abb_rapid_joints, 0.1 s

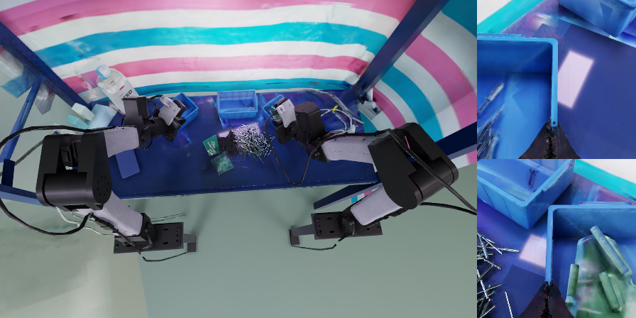R joints 25 98 34 25 -8 -6, 357 -120 43, 64 44 -63, 56 -83 0, 2. L joints -1 103 44 7 34 36, 385 204 40, 49 -58 -65, -76 -64 0, 2. Camera -28 34 798, 32 -2 -95, -7 -100 0
T_ROB_R: MoveAbsJ [25.2,97.9,34.0,24.6,-7.8,-5.6], vmax, fine, tool0;
T_ROB_R: g_MoveTo 2.0;
T_ROB_L: MoveAbsJ [-1.3,103.2,43.9,7.5,34.5,36.0], vmax, fine, tool0;
T_ROB_L: g_MoveTo 2.0;

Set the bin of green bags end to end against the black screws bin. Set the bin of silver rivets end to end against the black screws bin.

T_ROB_R: MoveAbsJ [25.0,91.4,37.4,13.8,-8.1,-5.8], vmax, fine, tool0;
T_ROB_R: g_MoveTo 0.0;
T_ROB_L: MoveAbsJ [-1.3,96.6,47.5,-2.7,34.0,35.8], vmax, fine, tool0;
T_ROB_L: g_MoveTo 0.0;
